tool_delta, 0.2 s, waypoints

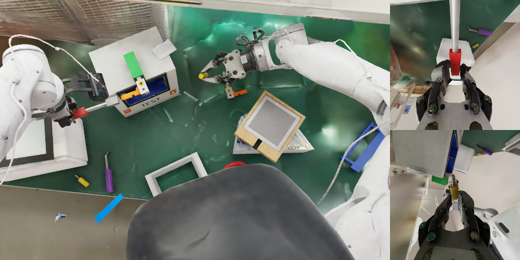R 26 775 321, -92 34 -18, 29 31 -91, 14. L -338 757 199, -11 99 -4, 36 0 -93, 21. Camera 1038, 0 98 21, 100 0 0

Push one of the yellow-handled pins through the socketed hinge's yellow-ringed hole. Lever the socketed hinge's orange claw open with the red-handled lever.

R475498508505495504486 L500501501500500500479
